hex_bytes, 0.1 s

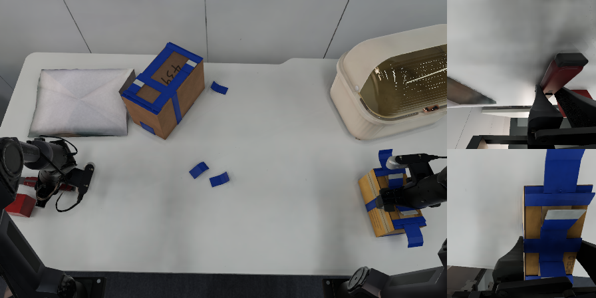R 446 765 225, -3 99 10, 99 2 11, 82. L -465 830 291, -51 86 5, -11 -1 -99, 28. Camera 845, 1 90 43, 100 -2 0

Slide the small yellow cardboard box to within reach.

8008008008008008004C7800800800800800800FFF
